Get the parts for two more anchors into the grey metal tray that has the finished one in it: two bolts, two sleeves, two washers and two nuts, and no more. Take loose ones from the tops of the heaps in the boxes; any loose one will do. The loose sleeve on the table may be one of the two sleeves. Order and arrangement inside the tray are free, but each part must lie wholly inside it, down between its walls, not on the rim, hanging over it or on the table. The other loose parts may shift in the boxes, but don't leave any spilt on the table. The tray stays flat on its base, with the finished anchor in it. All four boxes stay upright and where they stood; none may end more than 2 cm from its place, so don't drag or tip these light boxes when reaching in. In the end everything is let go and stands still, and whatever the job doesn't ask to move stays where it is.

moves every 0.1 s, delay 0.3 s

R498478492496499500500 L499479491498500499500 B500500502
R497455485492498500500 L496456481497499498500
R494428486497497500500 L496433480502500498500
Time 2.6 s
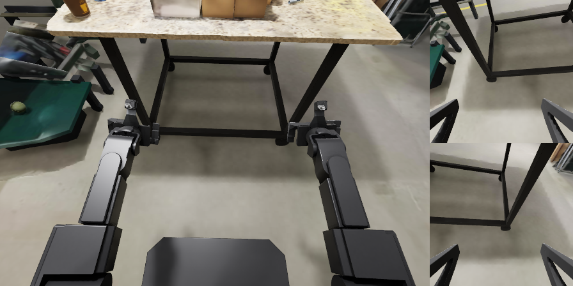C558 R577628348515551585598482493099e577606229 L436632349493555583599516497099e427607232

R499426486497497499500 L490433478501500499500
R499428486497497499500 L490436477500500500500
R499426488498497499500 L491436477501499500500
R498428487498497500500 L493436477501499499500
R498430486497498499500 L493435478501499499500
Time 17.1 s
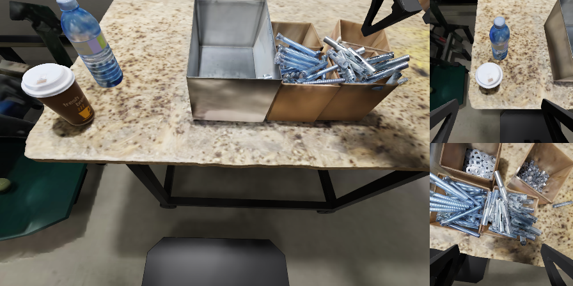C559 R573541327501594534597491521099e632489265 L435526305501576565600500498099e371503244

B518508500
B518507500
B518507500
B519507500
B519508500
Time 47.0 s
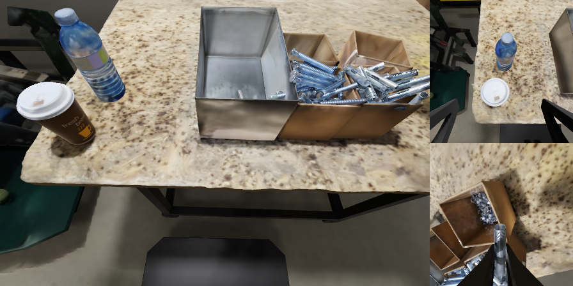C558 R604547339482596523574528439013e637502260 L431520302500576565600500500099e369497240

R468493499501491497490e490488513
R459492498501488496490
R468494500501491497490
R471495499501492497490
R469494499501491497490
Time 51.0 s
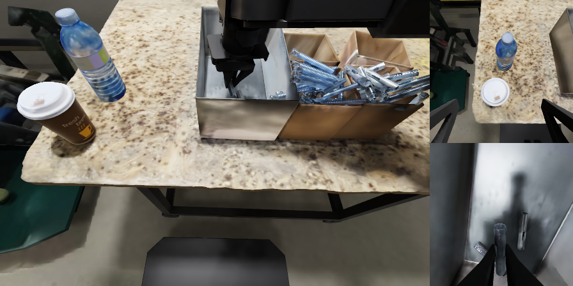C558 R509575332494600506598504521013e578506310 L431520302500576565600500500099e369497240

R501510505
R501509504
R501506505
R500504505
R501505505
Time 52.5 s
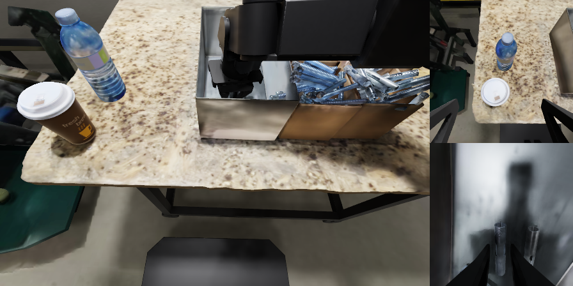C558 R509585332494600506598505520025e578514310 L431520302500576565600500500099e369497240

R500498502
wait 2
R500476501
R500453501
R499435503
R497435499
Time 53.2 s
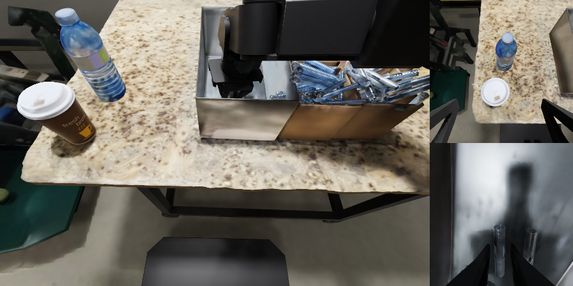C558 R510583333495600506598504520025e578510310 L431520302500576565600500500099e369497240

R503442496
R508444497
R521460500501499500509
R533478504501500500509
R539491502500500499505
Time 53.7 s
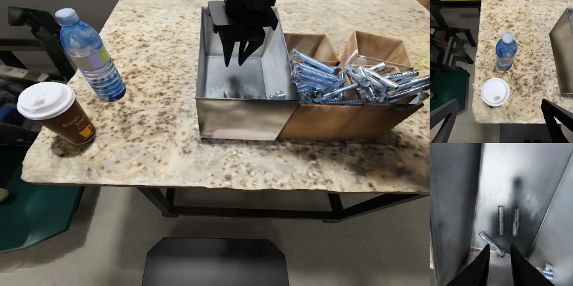C558 R510554334495600507598503521025e580493306 L431520302500576565600500500099e369497240

R526498499
R524497499
R530498501
R540500502501500499500
R530499502e520491486
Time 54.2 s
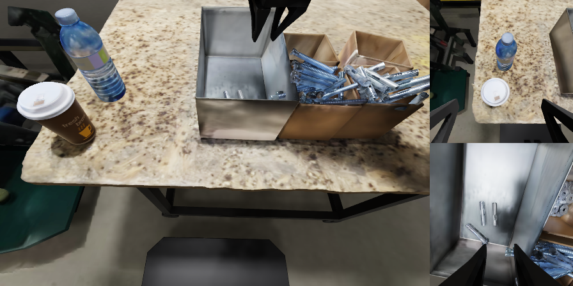C558 R523547337495600508598503520033e590485300 L431520302500576565600500500099e369497240

R526500499e516490486
R530498499500499498500
R539500501
R530501501
R527500501
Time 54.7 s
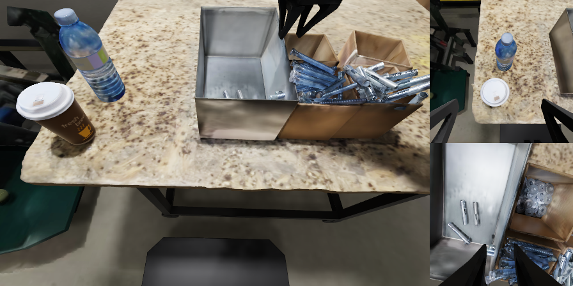C558 R538547339496599510598502522033e601483294 L431520302500576565600500500099e369497240

R531499502501499499500
R539498504
R530499502e514492484
R528499504501502499500e510491486
R532497504
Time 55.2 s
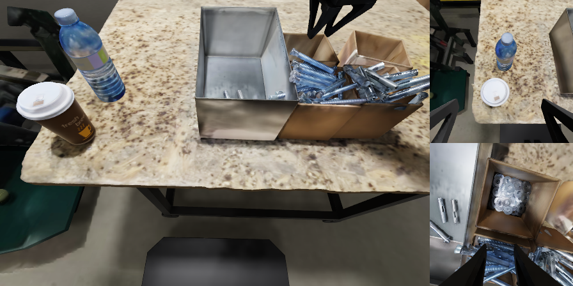C558 R553547340497599511597501523033e610482287 L431520302500576565600500500099e369497240

R539499506
R532500504500504500500
R530499504501503500500
R532498504
R541498505501503500500e515499482
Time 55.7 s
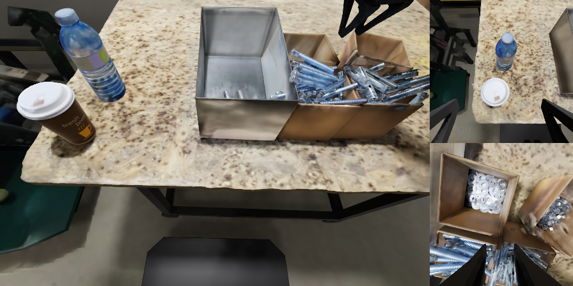C558 R568547342498599512598500521033e617481280 L431520302500576565600500500099e369497240

R532499505501504500500e510498487
R528501504
R528506504
R535508504500503499500
R530507503500504499500
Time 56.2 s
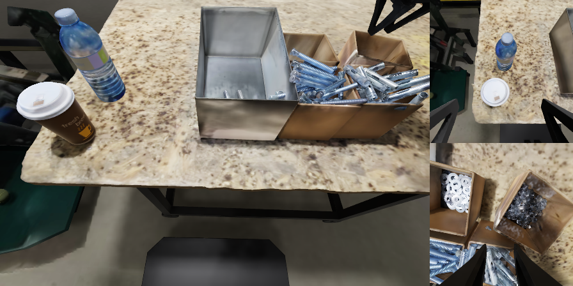C558 R580547345499599513597498524033e623482274 L431520302500576565600500500099e369497240

R516512500497502502500
R509516499495500504500
R508518498494501504500
R507514498494502504500
R505511498495501504500
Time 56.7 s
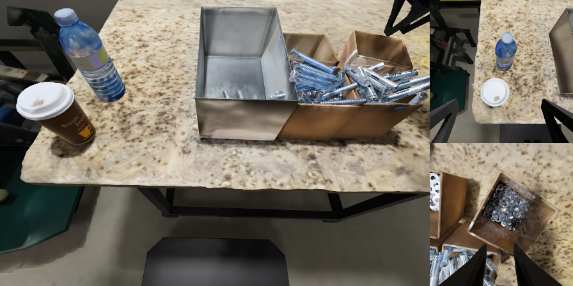C558 R590549347499599514597498523033e625484272 L431520302500576565600500500099e369497240

R505510499496501503500
R503510498496501503500
R503510498496501503500
R502509497496501503500
R501506498497501502500
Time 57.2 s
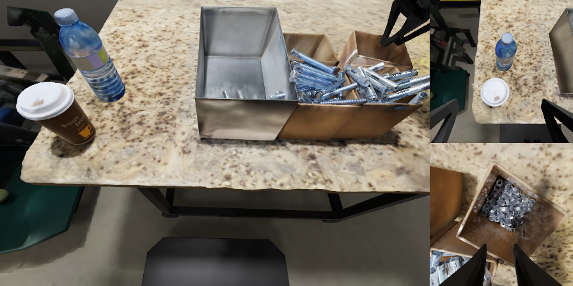C558 R593555347494600506597504523033e625487273 L431520302500576565600500500099e369497240

R500503498
R499503498
R498503498
R499502498
R499502498
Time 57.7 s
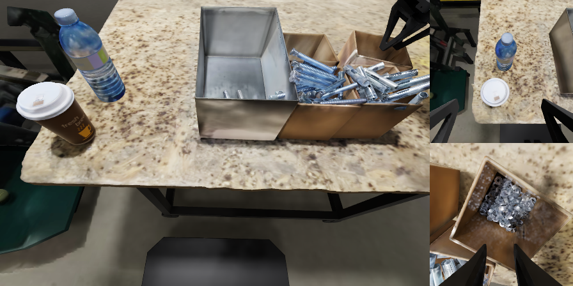C558 R594556347493600504597506522033e625488274 L431520302500576565600500500099e369497240

hold
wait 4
R498513508500500500491
R497526515500499500491
R498531518499500500495
R497517513
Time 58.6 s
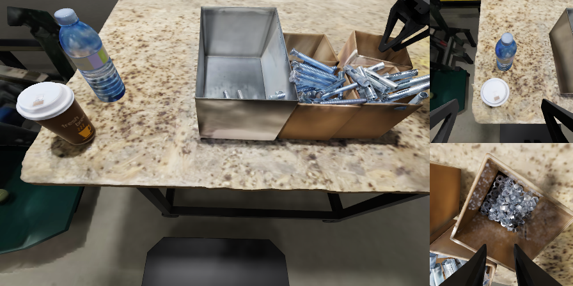C558 R593558347491600503597508522029e625489275 L431520302500576565600500500099e369497240

R499513508
R500515505
R499519503e500514505
R498515503e500513505
R499509504
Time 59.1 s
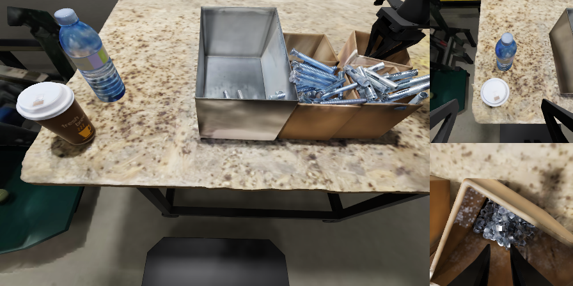C558 R593569352491600503597509521024e622494280 L431520302500576565600500500099e369497240

R500503505
R499503505
R499505504
R499506503
R500506503
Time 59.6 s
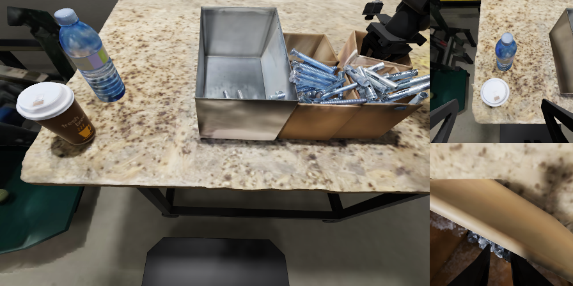C558 R593575352490599501597510521024e622498282 L431520302500576565600500500099e369497240

R500505503
R499503503
R499500504
R499499504
R500499503
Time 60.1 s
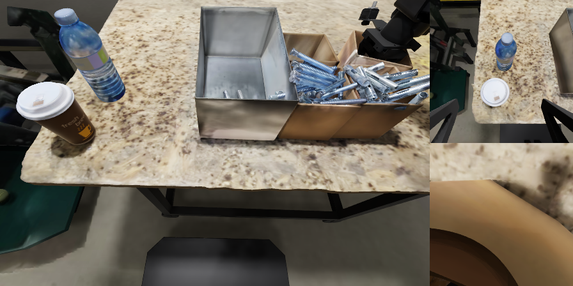C558 R593578351490599501597510521024e622499283 L431520302500576565600500500099e369497240

R500500503
R500500503
R499499502
hold
R500500501501499499495
R500500501501499499495
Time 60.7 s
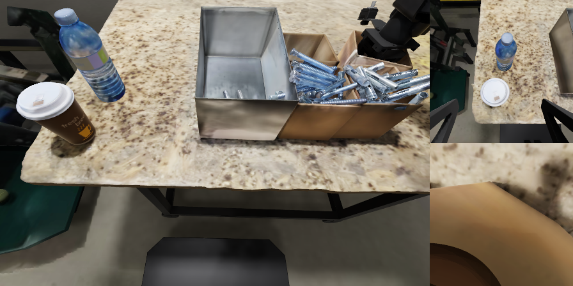C558 R593578352491600502597509521024e622499283 L431520302500576565600500500099e369497240

R499500500500500500490
R500500499500500500490
R500500499500500500492
R501500499500500500493
R501500499500500500495
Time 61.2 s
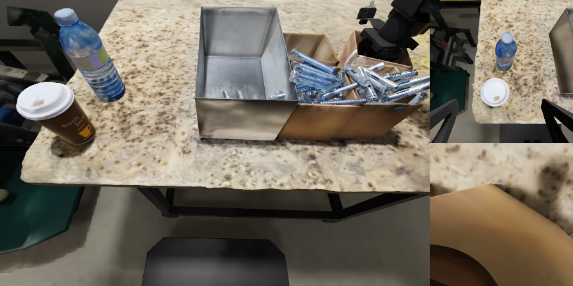C558 R592578353491600503597508523015e621499283 L431520302500576565600500500099e369497240

R501500500500500500495
R500499500500500500505
hold
hold
hold
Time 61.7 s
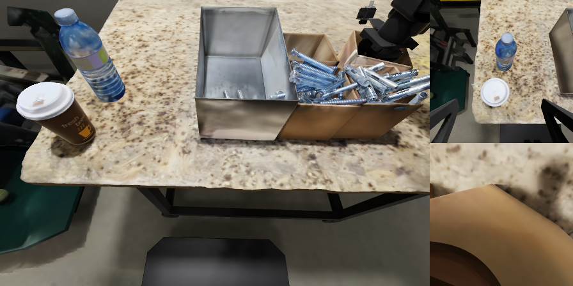C558 R592578353491600503597508523014e621499283 L431520302500576565600500500099e369497240

R500489500
R500478500
R499458502
R497444502
R492438502
R490440501
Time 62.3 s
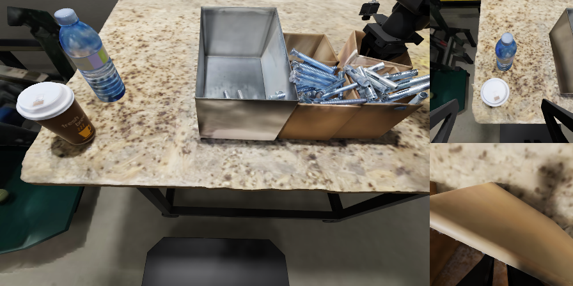C558 R593571352493600501597507523014e621496282 L431520302500576565600500500099e369497240

R478459500
R466476501502500500500
R458486498
R452491497501496499500e479483512
R455492499503498499500e479483512
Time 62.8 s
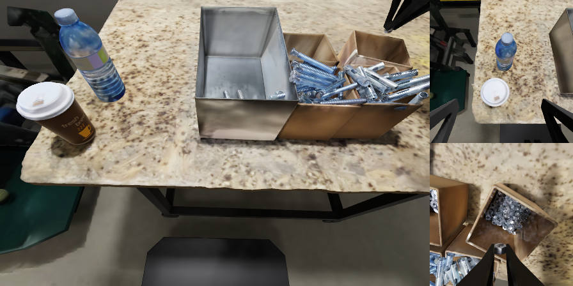C558 R589548353493600504598506518014e620486279 L431520302500576565600500500099e369497240

R459497497501498498500
R472502496
R472501497
R467500498500500499500
R455500497
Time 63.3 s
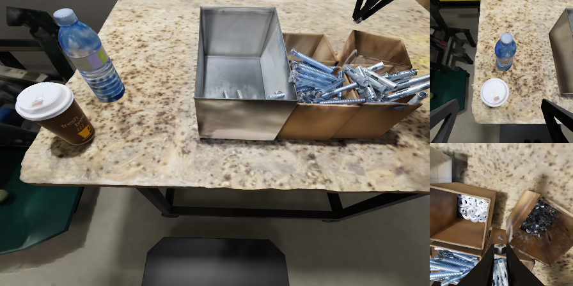C558 R570545353494600506598504520014e611480285 L431520302500576565600500500099e369497240

R465501496500496500500
R469501497500498500500
R467503497500500499500
R458503497
R465503495499497500500
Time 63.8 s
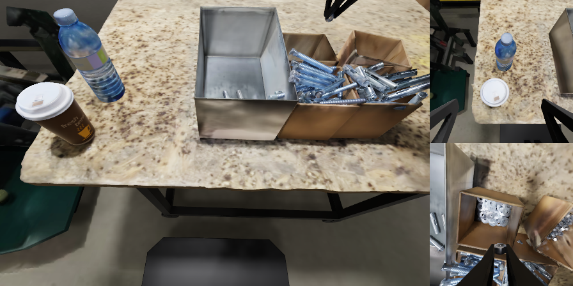C558 R557545354496600508598503518014e603478290 L431520302500576565600500500099e369497240

R470503496500498500500
R467503496
R460503496500499499500
R467502497e480507513
R470503498e482509512
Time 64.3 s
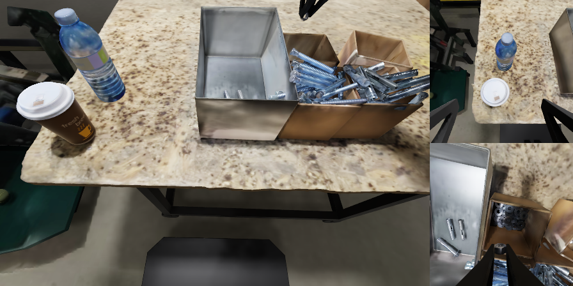C558 R543545354498600509599501516014e594478295 L431520302500576565600500500099e369497240

R469505500500501501500
R463504500500502500500
R468502498
R479514499
R484527501500501500500
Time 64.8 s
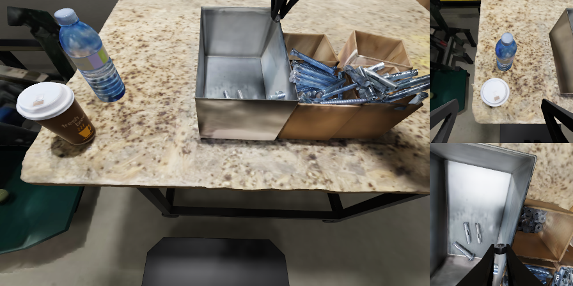C558 R527546353500599510599498517014e584480301 L431520302500576565600500500099e369497240

R483535499
R485537497e490531513
R492537499e497533511
R498540498
R500536500
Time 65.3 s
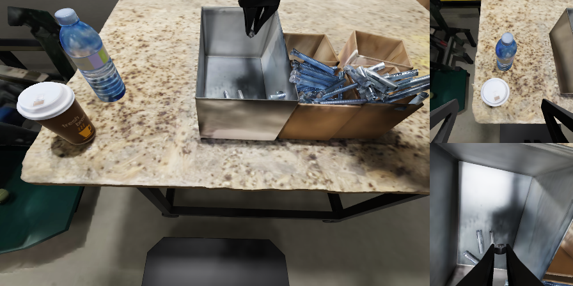C558 R519555354500599512598498517014e577485305 L431520302500576565600500500099e369497240

R500529501
R501525501
R502518501
R501515501
R501513503
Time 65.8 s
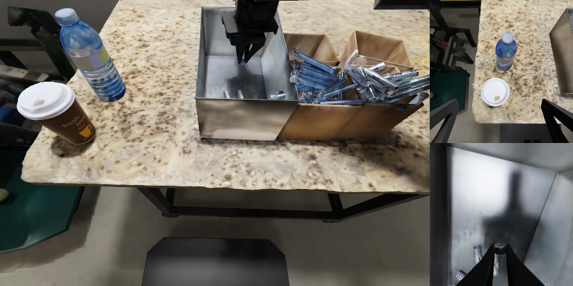C558 R517573353499599510598499518014e576498309 L431520302500576565600500500099e369497240

R501514502
R500512501
R500510501
R500508501
R500509501
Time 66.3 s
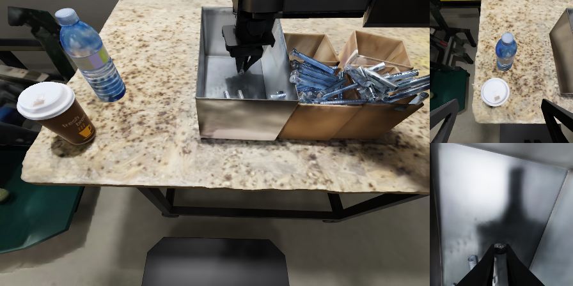C558 R518578353499599510599499517014e576503310 L431520302500576565600500500099e369497240

R499510501
R500511500
R499508500500500499514e499510501
R499505500500500499512e499508501
R497503498499500501508
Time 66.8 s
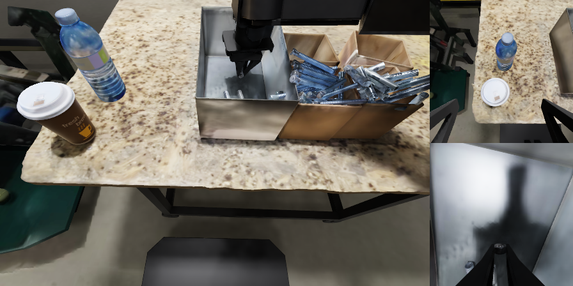C558 R518581353499599510599499517014e576505310 L431520302500576565600500500099e369497240

R498501500
R498500500
hold
hold
hold
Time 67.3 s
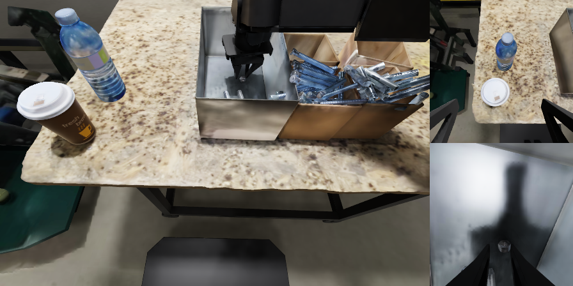C558 R518582353500599511598498517025e576507310 L431520302500576565600500500099e369497240

R499502499
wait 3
R500476500
R500453500
R499434505
R499431503
R508441498501501500509
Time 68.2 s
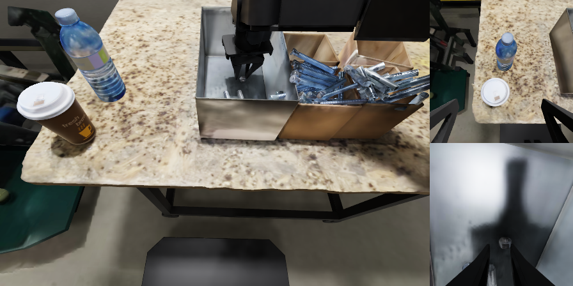C558 R518579352500600508599498517025e576505310 L431520302500576565600500500099e369497240

R516445497501501500509
R528463497502504499505
R540480497502508498500
R542493492500508498500
R527499493499504498500
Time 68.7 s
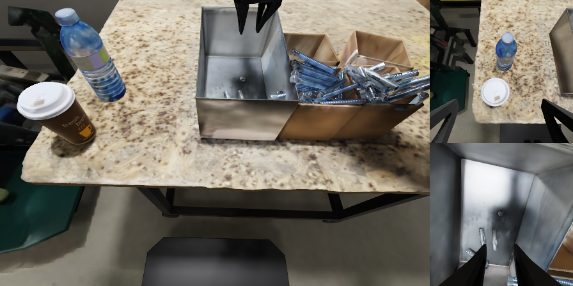C558 R521548353501599512599497514033e579486305 L431520302500576565600500500099e369497240

R527498494500504499500
R534497494500506498500e520489487
R543498492500507498500e526488483
R533496497502505498500
R529498494500505498500
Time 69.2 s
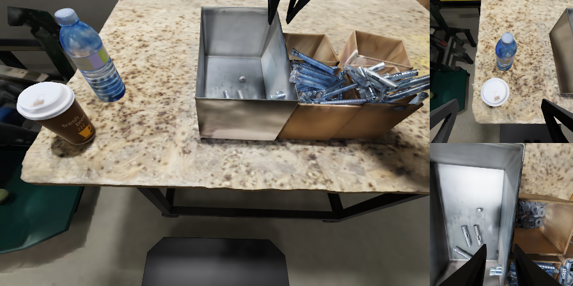C558 R535548351504599510600496504033e588482300 L431520302500576565600500500099e369497240

R533500492500506497500
R541498492501507498500
R532498494500505499500
R530499494500505498500
R534498494501505497500
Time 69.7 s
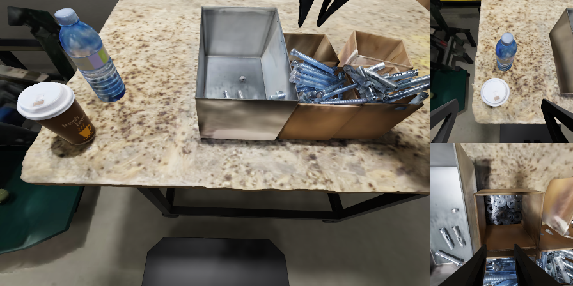C558 R551547349508599511599493493033e597480295 L431520302500576565600500500099e369497240

R540497493501506497500
R533498495501506499500
R530499495501505499500
R533499494501505498500
R542498493501507497500
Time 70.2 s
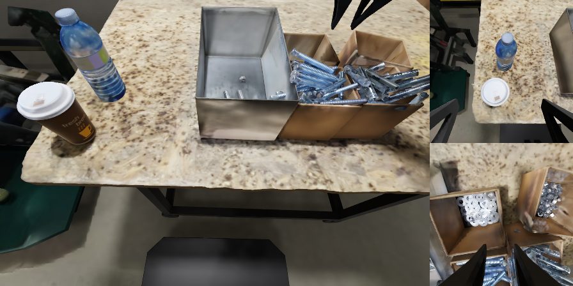C558 R565547348511599510598491484033e605479289 L431520302500576565600500500099e369497240

R532498494501506498500
R529499494501505498500
R533499494501506498500
R542499492501508498500
R531499494500506498500
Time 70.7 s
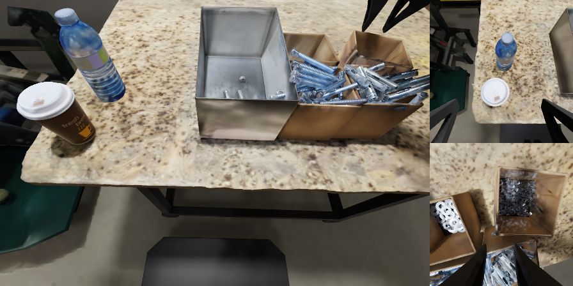C558 R580547346515598510596488474033e613479283 L431520302500576565600500500099e369497240

R524505495498505497500
R523509497497504496500
R524510497496505495500
R519508498497504496500
R513509499496503496500
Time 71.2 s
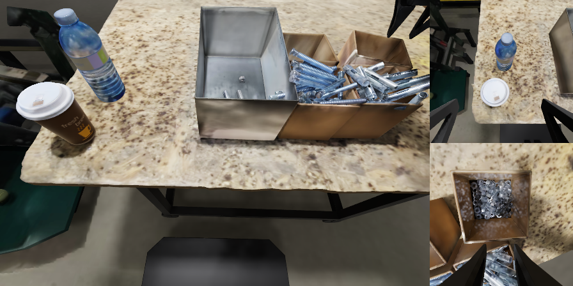C558 R592549344519598506593484466033e617479279 L431520302500576565600500500099e369497240

R509510499495502496500
R506511500495501496500
R504510500495500496500
R505508500496501496500
R505509499496501496500
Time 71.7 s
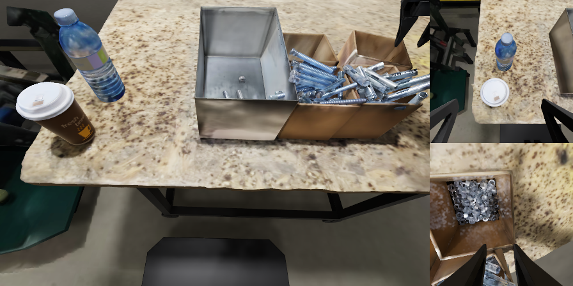C558 R598553343524597498590477463033e615480281 L431520302500576565600500500099e369497240

R505509499496500496500
R505507499497500497500
R504504500
R503502500
R503501499
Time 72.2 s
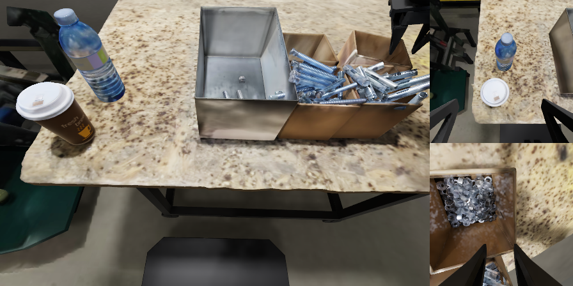C558 R598557343529595491589470465033e611480285 L431520302500576565600500500099e369497240

R502502499
R503501499
R502501499
hold
hold
hold
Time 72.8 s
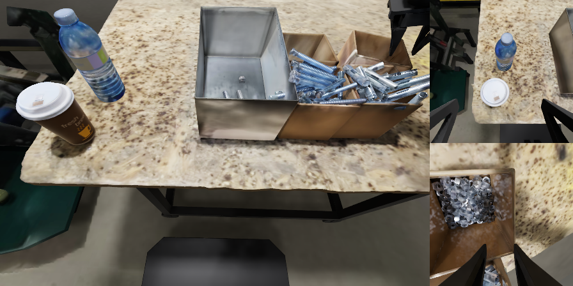C558 R599557343530595491588469465033e611481286 L431520302500576565600500500099e369497240

R504511510500500500495
R507522520500499500495
R507524520500501500490
R505521515501501500491
R502518513502500501494
R501518509e502520506
R500517505e503519505
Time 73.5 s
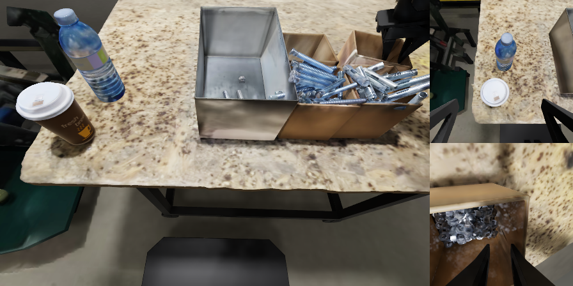C558 R602566348531595490588468466020e609487290 L431520302500576565600500500099e369497240

R498514502
R501510502
R501508502
R501507502
R500506501
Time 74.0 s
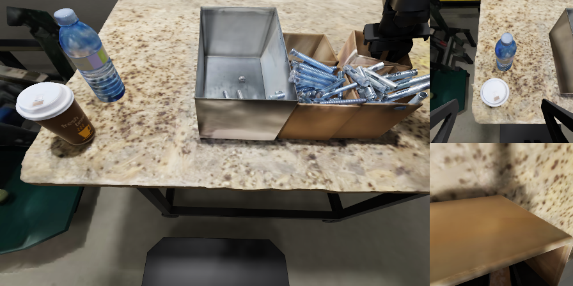C558 R602574350531595491589468467020e609493292 L431520302500576565600500500099e369497240

R499506501
R499507501
R499507501
R499503501
R499500502
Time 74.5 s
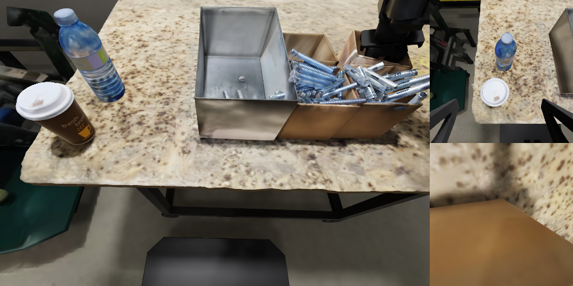C558 R603577351531595491589468467020e609496293 L431520302500576565600500500099e369497240

R498499501
R498499501
R498499501
R498499501
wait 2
R499500500500501500495
R500500500500501500495
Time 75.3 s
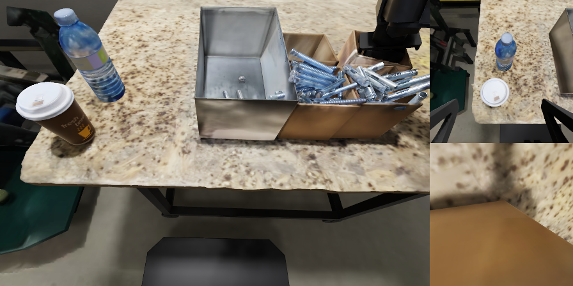C558 R602578351531595491589468466020e609497293 L431520302500576565600500500099e369497240

R500501501500500500491
R500501500500500500493
R499501500500500500495
R499501500499500500495
R499500500499500500495
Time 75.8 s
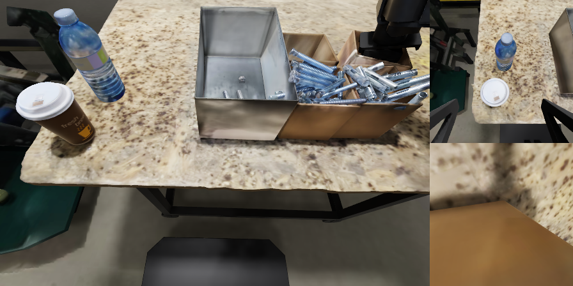C558 R603578351530595491588469466008e609497293 L431520302500576565600500500099e369497240

R499500500500500500495
R499501500500500500505
hold
hold
hold
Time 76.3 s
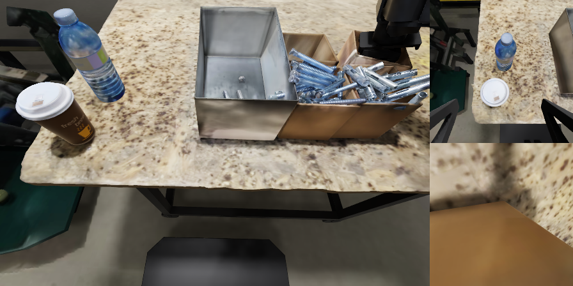C558 R603578351530595491588469465007e609497293 L431520302500576565600500500099e369497240

R500489500
R499477500
R500455501
R501439502
R497435503503498499500
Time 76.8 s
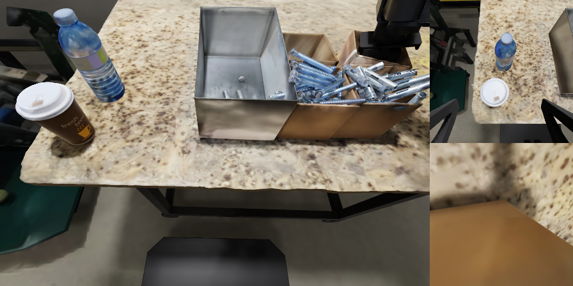C558 R602577351530595490588469465007e609495293 L431520302500576565600500500099e369497240

R494439502503498498500
R481460501502496500500
R470476502503492502500
R464487500502491503500
R476491499501494502500
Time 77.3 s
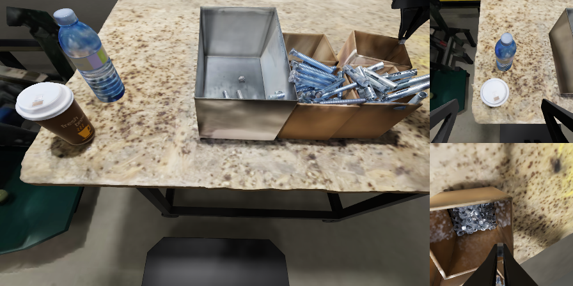C558 R598549351529595491589470465007e607481289 L431520302500576565600500500099e369497240

R475493500501495502500
R470495500502495503500
R461496500502492504500e485491505
R471497499501493502500e487490503
R476494500502494500500
